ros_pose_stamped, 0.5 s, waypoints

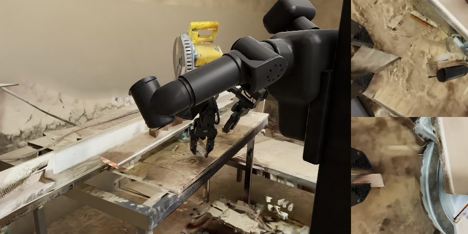R 449 -102 38, 47 14 -87, 29 -96 0, 22. L 306 166 37, 39 -19 -90, -44 -90 0, 44. Camera -603 851 516, 81 -51 -29, -53 -85 0
right_pose: {position: {x: 0.4489, y: -0.1023, z: 0.0378}, orientation: {x: -0.957, y: -0.141, z: -0.252, w: 0.037}}
right_gripper: {position: 0.0215}
left_pose: {position: {x: 0.3059, y: 0.1663, z: 0.0366}, orientation: {x: 0.950, y: -0.222, z: 0.215, w: 0.050}}
left_gripper: {position: 0.0444}

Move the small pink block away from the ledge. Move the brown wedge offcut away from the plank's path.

right_pose: {position: {x: 0.4896, y: -0.0639, z: 0.0335}, orientation: {x: -0.943, y: -0.212, z: -0.251, w: 0.054}}
right_gripper: {position: 0.0000}
left_pose: {position: {x: 0.3489, y: 0.2092, z: 0.0321}, orientation: {x: 0.975, y: -0.041, z: 0.216, w: 0.011}}
left_gripper: {position: 0.0000}
